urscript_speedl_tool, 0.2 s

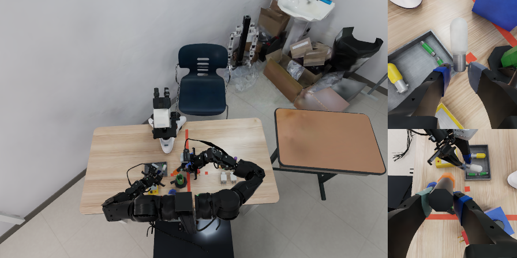R -79 1102 414, -75 67 -5, -5 1 100, 21. L -217 1294 455, 48 61 63, 84 -10 -54, 19. Camera 1380, -2 86 50, 100 2 0

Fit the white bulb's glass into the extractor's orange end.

speedl(in_tool([0.000, 0.000, 0.000, 0.00, 0.00, 0.00]), a=5) # right
rq_move(255) # right
speedl(in_tool([0.022, 0.060, -0.020, -0.41, 0.43, 0.30]), a=5) # left
rq_move(255) # left
